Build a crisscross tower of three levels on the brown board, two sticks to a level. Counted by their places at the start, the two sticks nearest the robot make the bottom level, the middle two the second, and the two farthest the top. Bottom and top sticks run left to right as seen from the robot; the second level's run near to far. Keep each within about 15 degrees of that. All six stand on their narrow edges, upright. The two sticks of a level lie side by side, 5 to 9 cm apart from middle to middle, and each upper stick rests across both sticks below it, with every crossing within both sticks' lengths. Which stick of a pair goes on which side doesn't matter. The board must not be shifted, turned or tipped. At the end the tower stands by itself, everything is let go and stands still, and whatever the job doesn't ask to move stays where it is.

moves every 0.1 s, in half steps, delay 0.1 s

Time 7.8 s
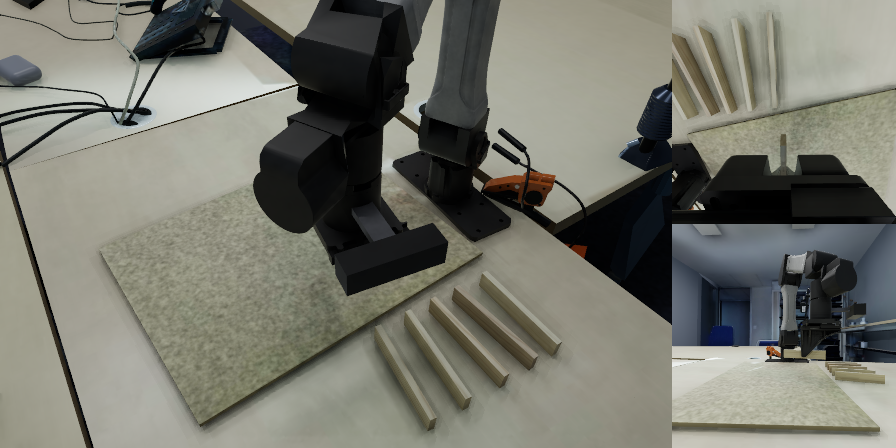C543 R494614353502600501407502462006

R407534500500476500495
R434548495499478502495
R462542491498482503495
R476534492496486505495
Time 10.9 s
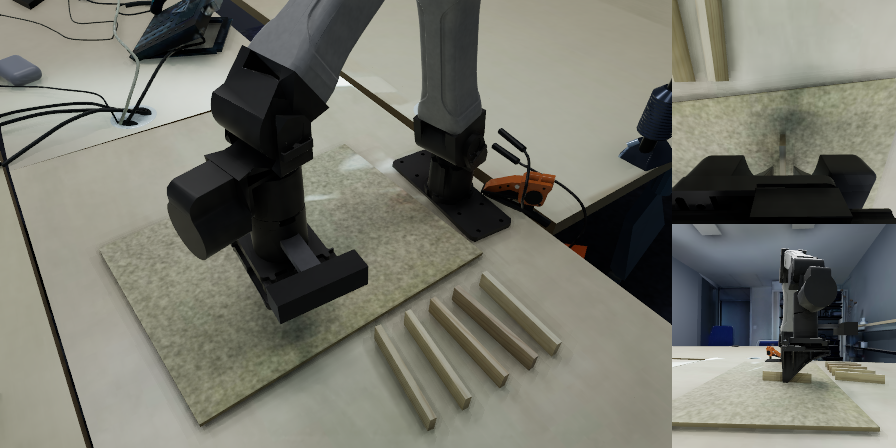C543 R478625353501600501412501452030

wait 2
R500486500
R500474500
R508440499
R514406498
R564400486
R616408480
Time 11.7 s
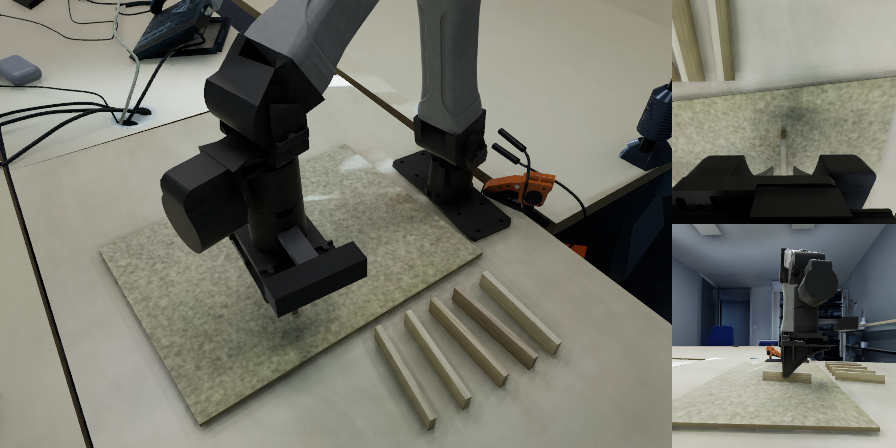C543 R478621353502600502412502452030

R665432474
R685462485504502498500
R685482495506508495500
R679488495505514496500
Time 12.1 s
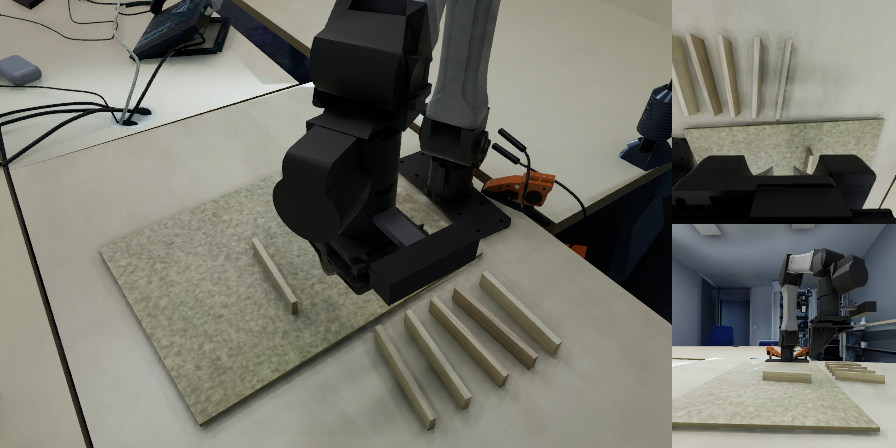C543 R501612346500600500416500446030

R673484491501516498500
R670484488499518502500
R653488490497520500500
R638492490497522500500
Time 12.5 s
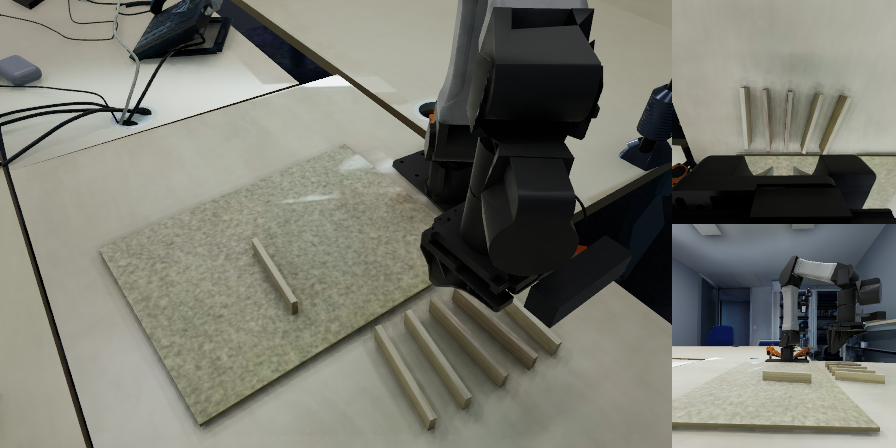C543 R530613342501600503418502443030

R608504489497520500500
R588514484497518500500
R555516481494516501500
R531516479491512498500
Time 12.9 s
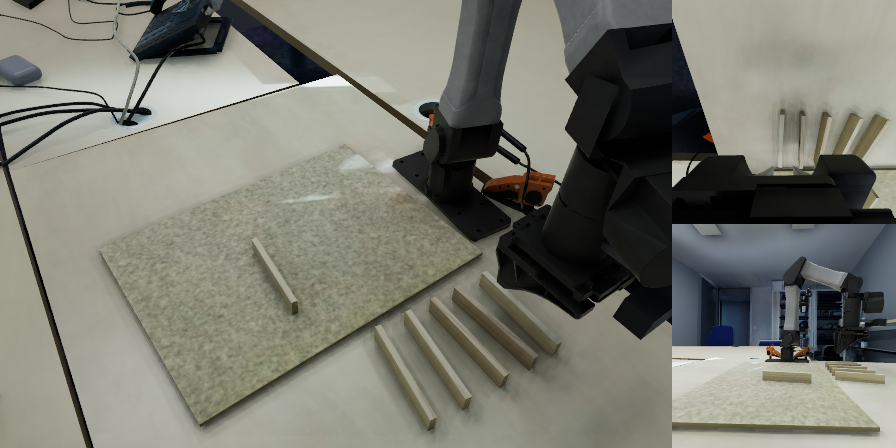C543 R546615343499600506415503447030

R517506480490510497500
R512502484491506498500
R509500492496504499500
R508498496
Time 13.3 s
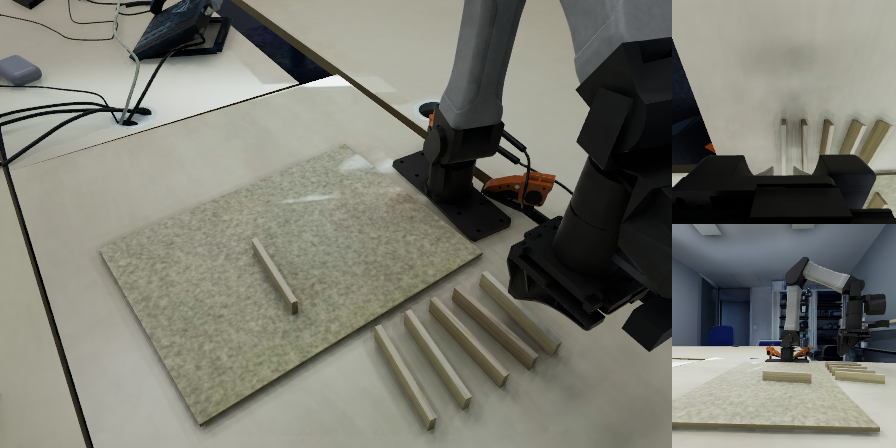C543 R548617341500600503413502450030

R507498498
R507498498
R505498496
R505498496
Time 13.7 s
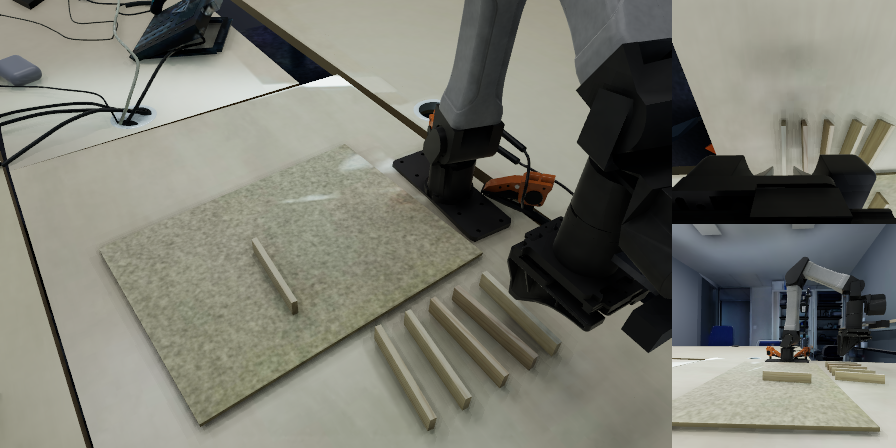C543 R548617341500600503413501451030

R504498498
R502498497
R502498497
R500498497
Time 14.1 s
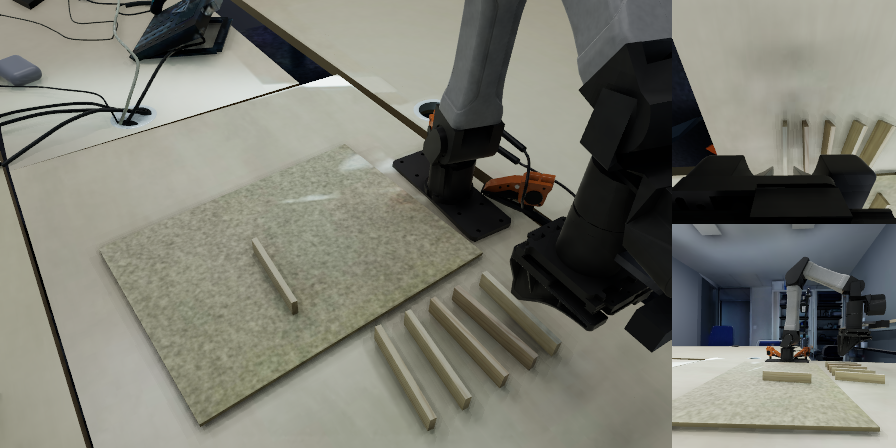C543 R549617341500600503413501451030

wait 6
R500504497
R498512496
R497526498
R496540499
R494552505
R493558510
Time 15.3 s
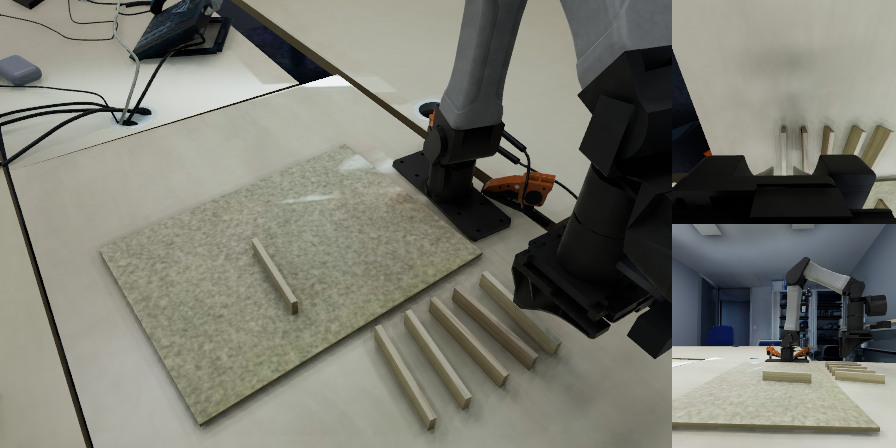C543 R549619339501600500413501451030

R494550508
R495540506
R496526505
R495518506
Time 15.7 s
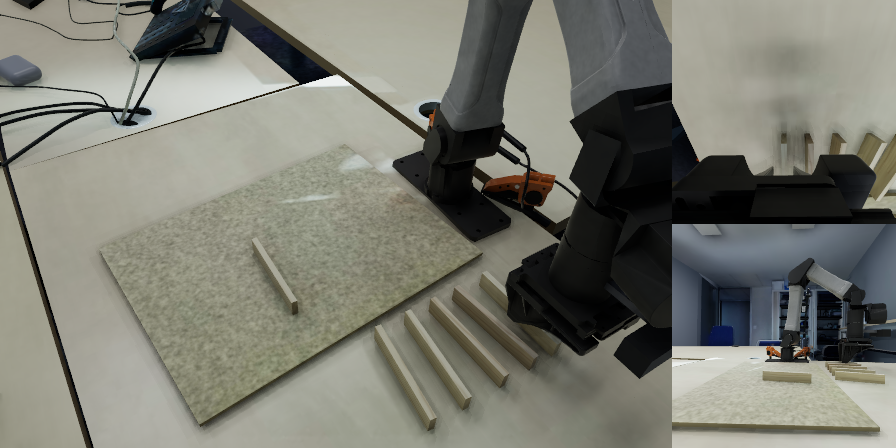C543 R549626339500600501413501451030

R496514509
R493512512
R494512515
R492512517506498502500
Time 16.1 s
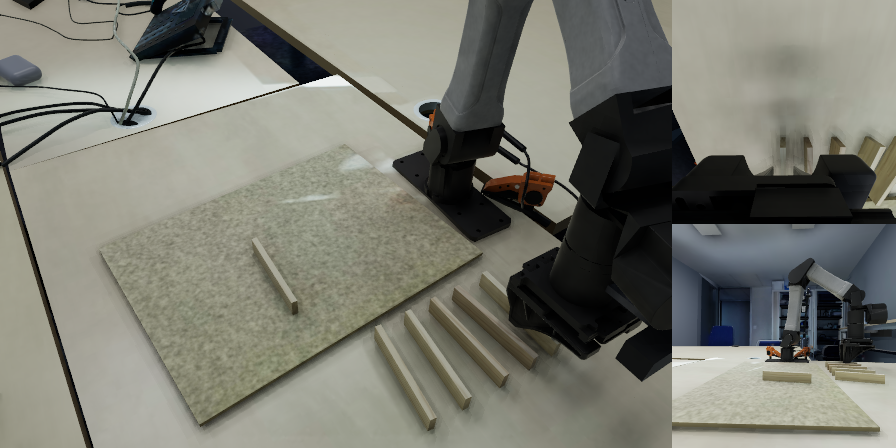C543 R550626338501600500413501451030

R494510515
R496506509
hold
hold
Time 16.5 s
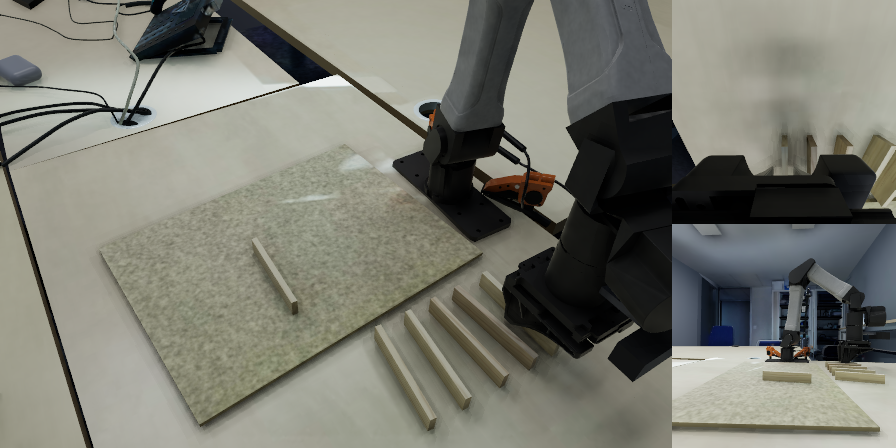C543 R549627340500600502413501451030

hold
R497500500500498500478
R497500500500500500478
R500500500500500500490
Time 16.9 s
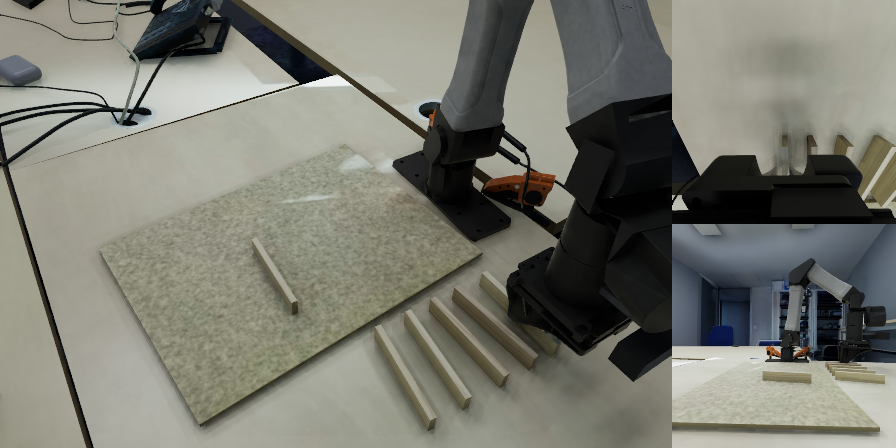C543 R549628340500600502413501450012

hold
hold
hold
R498486499500500500495
R498472499500500500495
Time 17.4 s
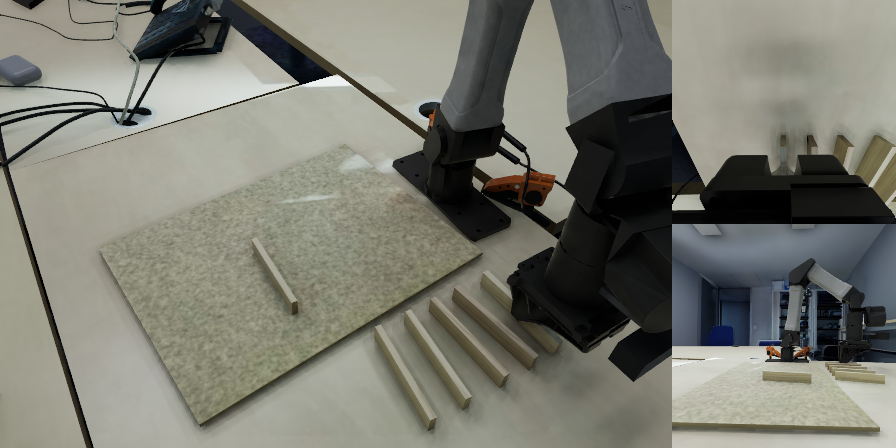C543 R549628340500600502413501450006

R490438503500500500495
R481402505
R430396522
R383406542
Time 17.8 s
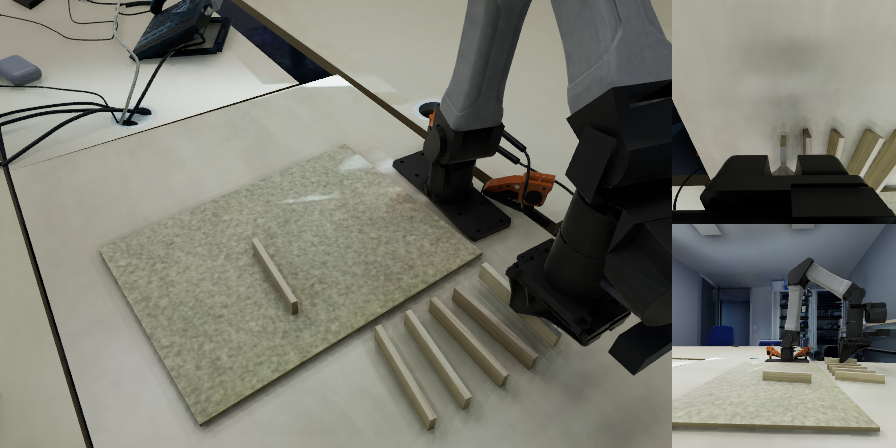C543 R547622340500600502413501451006

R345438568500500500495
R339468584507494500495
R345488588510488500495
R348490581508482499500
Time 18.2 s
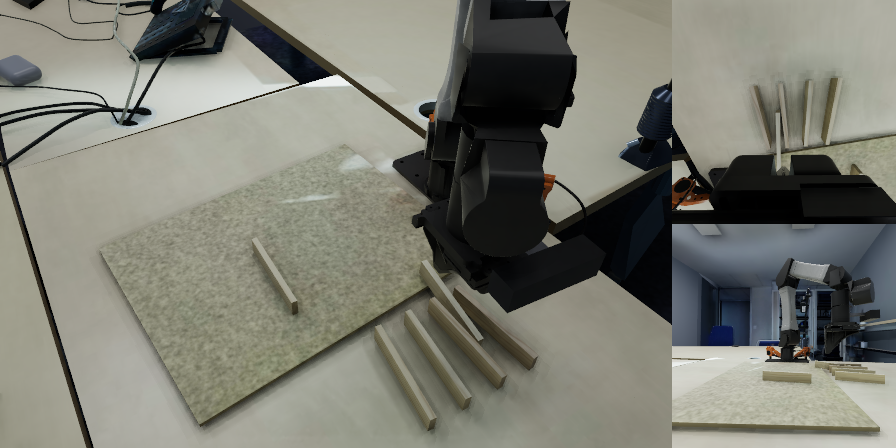C543 R522614348501600499409500459000

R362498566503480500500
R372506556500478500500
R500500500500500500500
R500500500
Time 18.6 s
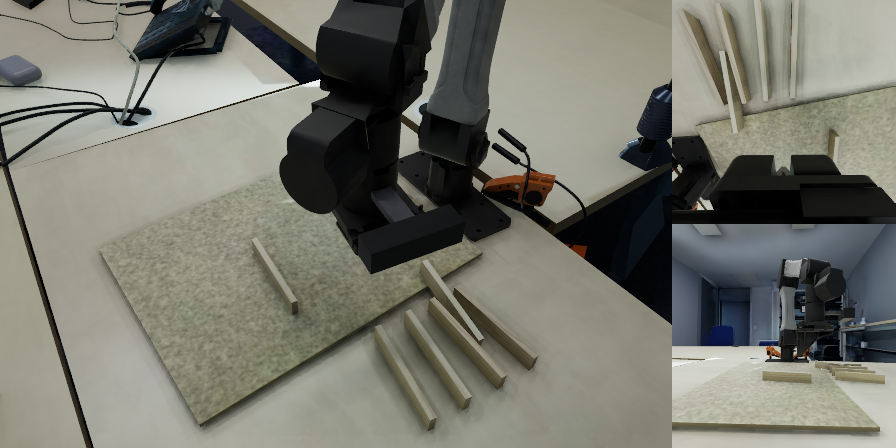C543 R500614359501600502408502461000

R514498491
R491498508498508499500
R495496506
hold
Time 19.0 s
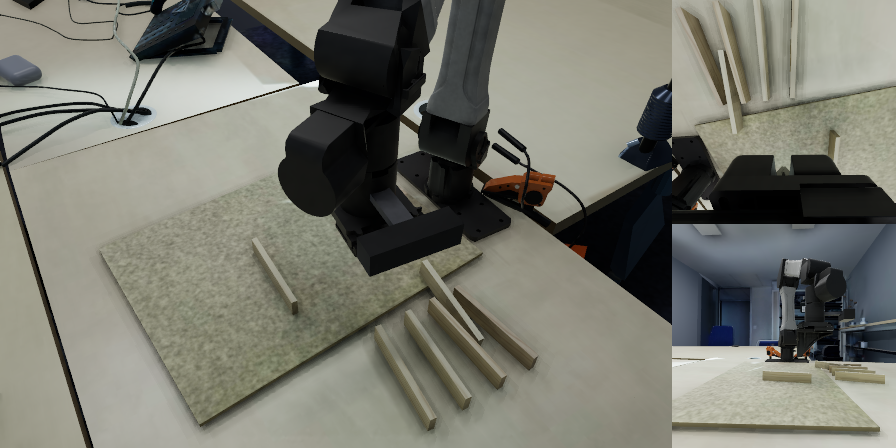C543 R501615359502600502408502461000

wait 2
R507486498499500502530
R511476496499500502530
R541468486503500502524
R574462476506502505500
